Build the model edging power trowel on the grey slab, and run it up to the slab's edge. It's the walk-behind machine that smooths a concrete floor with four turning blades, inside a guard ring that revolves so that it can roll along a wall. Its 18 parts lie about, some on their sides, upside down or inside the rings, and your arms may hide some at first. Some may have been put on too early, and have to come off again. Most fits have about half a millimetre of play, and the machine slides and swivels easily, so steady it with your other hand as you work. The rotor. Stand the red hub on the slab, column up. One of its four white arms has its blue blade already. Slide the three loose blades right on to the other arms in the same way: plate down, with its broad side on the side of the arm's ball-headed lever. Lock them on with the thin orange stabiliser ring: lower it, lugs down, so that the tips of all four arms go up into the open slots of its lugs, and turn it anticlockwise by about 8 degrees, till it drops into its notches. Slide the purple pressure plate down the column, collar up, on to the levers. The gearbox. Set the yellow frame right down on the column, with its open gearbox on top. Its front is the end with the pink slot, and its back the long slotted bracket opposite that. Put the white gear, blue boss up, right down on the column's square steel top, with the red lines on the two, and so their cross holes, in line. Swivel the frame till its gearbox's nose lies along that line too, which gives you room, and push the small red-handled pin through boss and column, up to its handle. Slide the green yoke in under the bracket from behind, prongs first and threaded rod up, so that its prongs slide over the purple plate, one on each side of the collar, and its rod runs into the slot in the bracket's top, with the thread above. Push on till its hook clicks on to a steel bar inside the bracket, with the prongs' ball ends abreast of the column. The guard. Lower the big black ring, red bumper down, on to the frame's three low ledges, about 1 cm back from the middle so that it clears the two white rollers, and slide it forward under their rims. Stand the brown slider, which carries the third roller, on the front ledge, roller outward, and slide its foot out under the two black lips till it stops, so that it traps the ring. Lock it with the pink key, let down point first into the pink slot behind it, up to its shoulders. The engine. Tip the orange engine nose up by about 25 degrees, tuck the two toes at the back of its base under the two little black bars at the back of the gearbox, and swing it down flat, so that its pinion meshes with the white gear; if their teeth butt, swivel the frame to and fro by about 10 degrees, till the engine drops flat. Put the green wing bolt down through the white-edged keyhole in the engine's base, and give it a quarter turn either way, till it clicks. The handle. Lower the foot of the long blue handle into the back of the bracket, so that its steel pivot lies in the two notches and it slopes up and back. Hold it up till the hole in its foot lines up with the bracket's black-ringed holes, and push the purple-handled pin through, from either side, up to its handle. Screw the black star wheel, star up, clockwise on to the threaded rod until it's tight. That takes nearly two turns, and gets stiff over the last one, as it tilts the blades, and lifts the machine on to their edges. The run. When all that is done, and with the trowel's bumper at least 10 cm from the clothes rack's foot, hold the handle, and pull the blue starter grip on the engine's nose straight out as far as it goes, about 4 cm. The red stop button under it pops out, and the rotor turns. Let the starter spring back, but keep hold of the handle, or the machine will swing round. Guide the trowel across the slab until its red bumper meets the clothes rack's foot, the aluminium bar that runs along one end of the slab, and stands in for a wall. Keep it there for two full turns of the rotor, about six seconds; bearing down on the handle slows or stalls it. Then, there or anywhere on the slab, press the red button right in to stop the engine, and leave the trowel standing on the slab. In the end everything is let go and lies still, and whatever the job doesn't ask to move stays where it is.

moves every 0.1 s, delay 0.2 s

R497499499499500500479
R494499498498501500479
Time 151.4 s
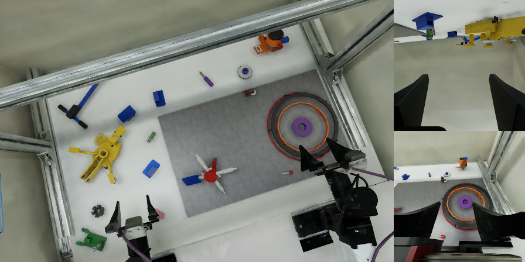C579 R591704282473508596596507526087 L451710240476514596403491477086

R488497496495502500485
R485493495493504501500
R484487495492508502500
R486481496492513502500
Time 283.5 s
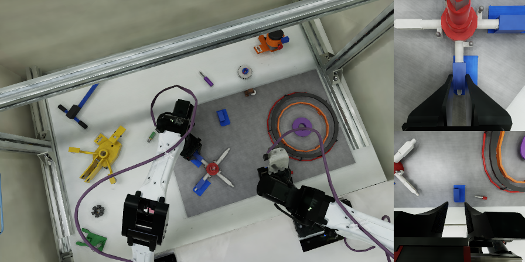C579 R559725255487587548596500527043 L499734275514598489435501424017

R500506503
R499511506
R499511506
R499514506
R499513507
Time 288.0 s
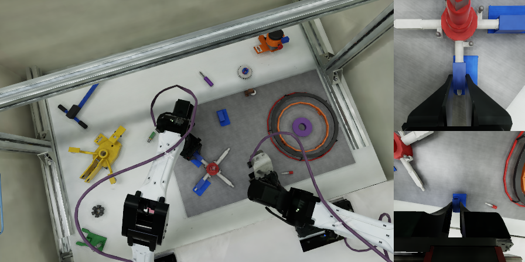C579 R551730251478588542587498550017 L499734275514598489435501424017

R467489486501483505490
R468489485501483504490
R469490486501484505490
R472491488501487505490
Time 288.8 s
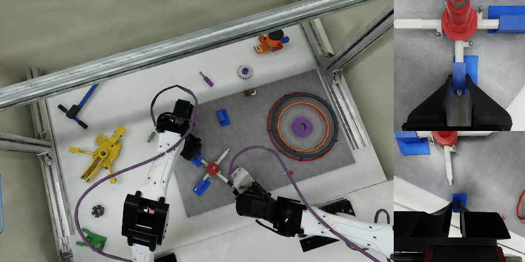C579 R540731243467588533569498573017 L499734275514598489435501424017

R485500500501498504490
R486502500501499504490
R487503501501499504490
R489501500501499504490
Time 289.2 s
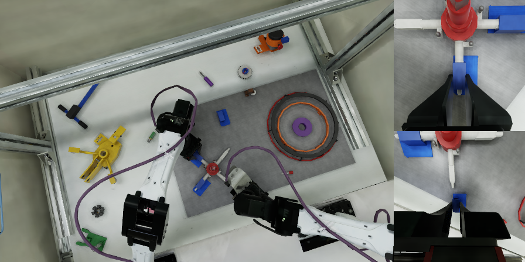C579 R538732243465588533568499574017 L499734275514598489435501424017

R492500500501499503490
R494499499
R495499498
R496500498
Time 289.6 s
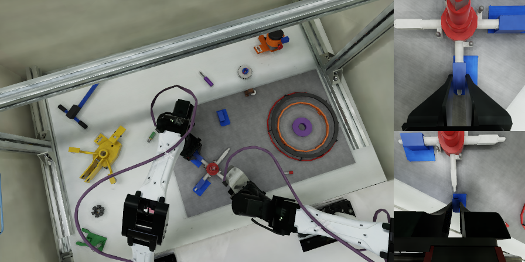C579 R536733244464587534568500574017 L499734275514598489435501424017

R496500498
R497499499
R498499499
hold
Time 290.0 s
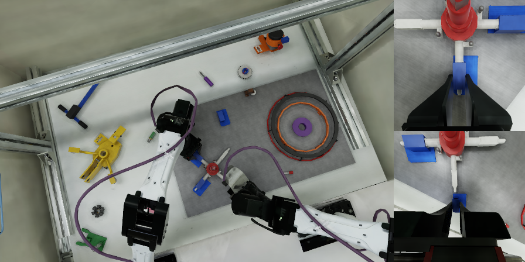C579 R536733244463587534568500574017 L499734275514598489435501424017

hold
hold
hold
hold
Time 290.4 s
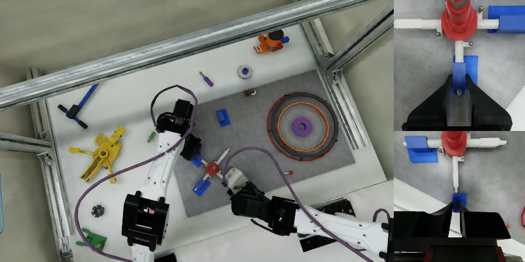C579 R535732243462586534567500574017 L499734275514598489435501424017

R499500501
R498500502
R496501505500499499490
R494501507
R494500507
R492498506
R492498507500500501490
R492498507
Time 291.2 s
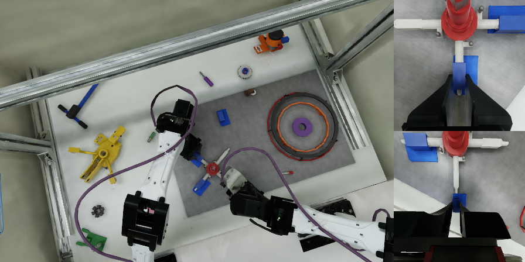C579 R535733244463587533565499576017 L499734275514598489435501424017

R493498506
R494498506
R494498506
R494498505
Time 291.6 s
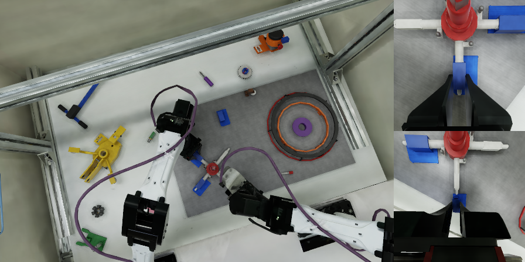C579 R535733244463587533564498576017 L499734275514598489435501424017

R495498505
R497498502
R498498501
R498498501
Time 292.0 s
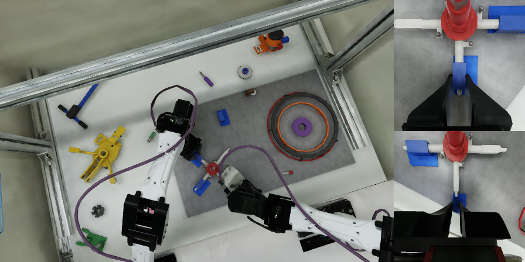C579 R534733245463587533565499576017 L499734275514598489435501424017

R499498501
hold
hold
hold
hold
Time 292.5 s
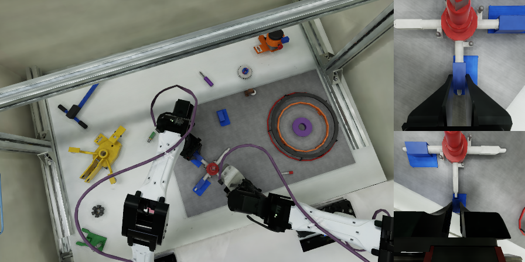C579 R533733246463587533566499575017 L499734275514598489435501424017

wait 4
R498499500
R498499501
R496499502
R496500503
R497501503
R496501504
R496501504
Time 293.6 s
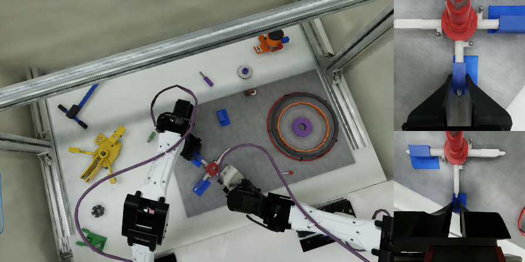C579 R533733246462587533565499576017 L499734275514598489435501424017

R496500503
R497499503
R497499503
R497499503
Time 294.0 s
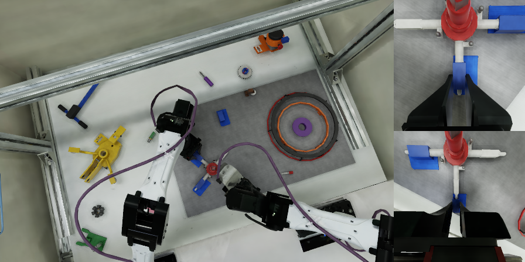C579 R532733246463587533565499576017 L499734275514598489435501424017

R497499503
R497499502
R498499502
R498499502
R498499502
R498499501
R498499501
R498499501
R498499501
R498499501
R498499501
R498499501
R498499501
R498499501
R498499501
hold
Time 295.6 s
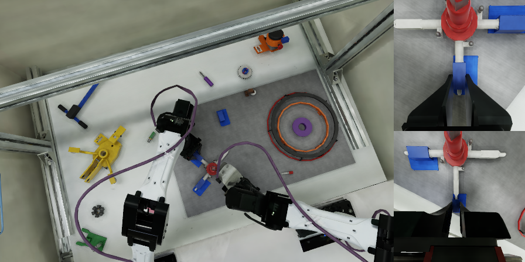C579 R532733246463587533565499576017 L499734275514598489435501424017

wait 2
R498499503
R495499505
R491499508
R489499510
R489500510499499500490
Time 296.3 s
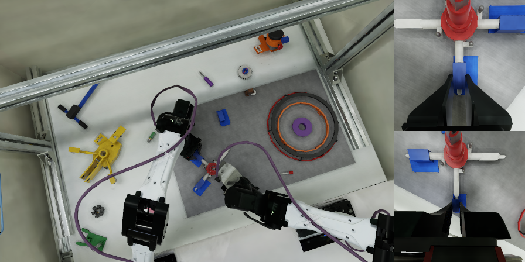C579 R531733247463587533566499575017 L499734275515598489435501424017

R489500509
R492501505
R494502503
R494501502
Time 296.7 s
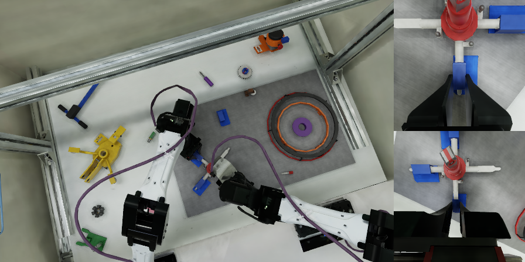C579 R527732251463586534566499575017 L499734276514598489436501423017

R493501503
R494501502
R494501503
R494501503
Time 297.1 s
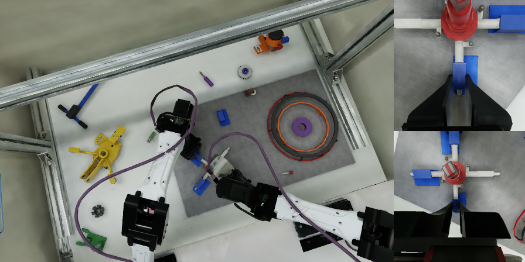C579 R525733253463586534566499575017 L498734276514598489436501423017

R494500502
R496500500
R498500499
R498500499
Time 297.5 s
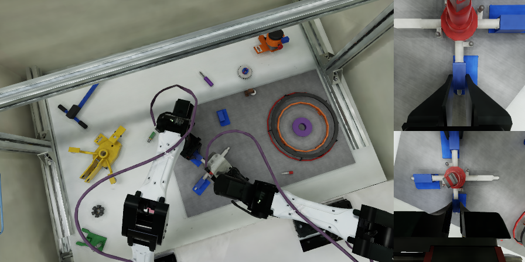C579 R524733254463587534566499575017 L498734276514599490436501423017

R498500499
R498500499
R498500499
R498500499
R498500499
R498500499
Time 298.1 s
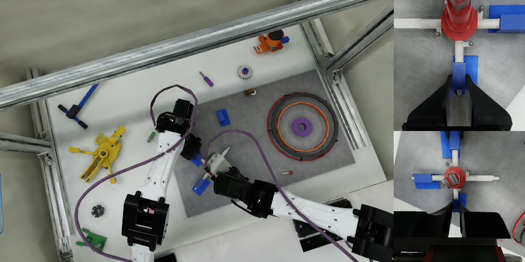C579 R524733254463587533565499576017 L498734276514599490436501423017

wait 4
R499500499
R500499498
R501499497
R501499496
R501499496500499500527
R501499496500499500527
R501499496500499500525
R509503494499499497500
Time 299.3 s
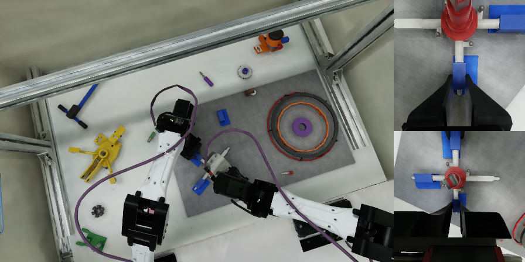C579 R523732254461586533565500576029 L498734276514599490435501424017

R515507492498499494500
R516508492498500494500
R516508493498500494500
R515507493498500494500
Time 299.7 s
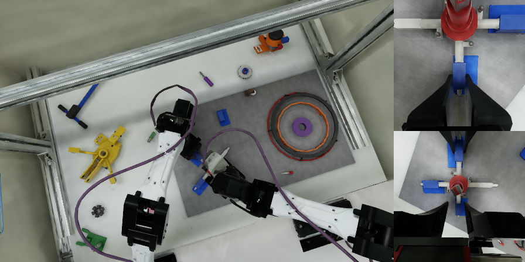C579 R520731255458584534565502576043 L498734276514599490435501424017

R513505494499500495500
R512497493
R509489494
R508479495
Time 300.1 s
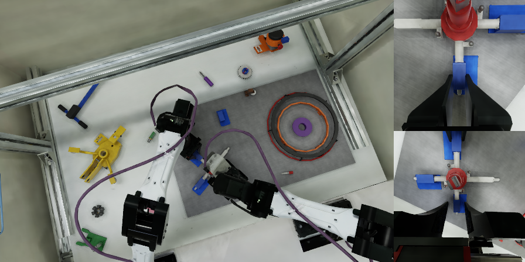C579 R524733254462587532565500576043 L498734276514599490435501424017

R507473495
R506476498
R503479501
R498480515501506501500
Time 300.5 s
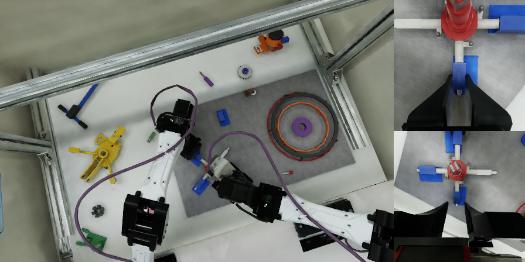C579 R527728251463587531564500577043 L498734276514599489435501424017

R493479528501510502500
R490478542502513503500
R490480552502516503500
R492486553501516501500
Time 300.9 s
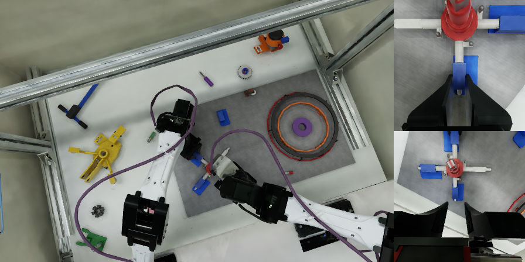C579 R528723253464588532566499575043 L498734276514598489435501424017

R494493552501516499500
R494496552501516499500
R494497554501517500500
R495498542501513500500
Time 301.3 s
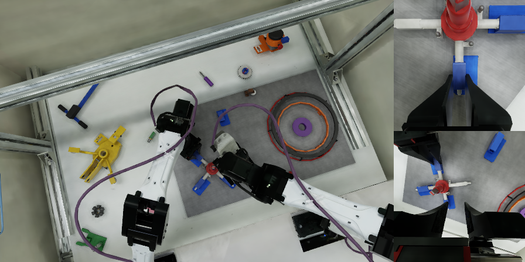C579 R526718267468587538576500565043 L498734276514598489435501424017

R495501543502514500500
R495503545502514500500
R493505553502516500500
R495505545502514500500
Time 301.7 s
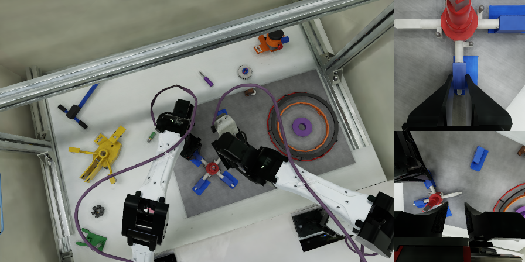C579 R525718278473587541583500555043 L498734276514598489435501424017

R497508544502514500500
R497509540502513500500
R495510543502513501500
R497510542503513501500
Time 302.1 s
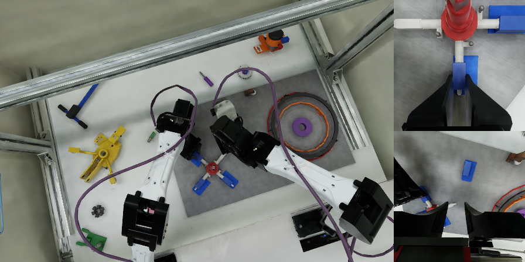C579 R524720289478587544589500546043 L498734276514598489435501424017

R498508533503511501500
R497506529503509501500
R495504527503508501500
R495504527503508501500
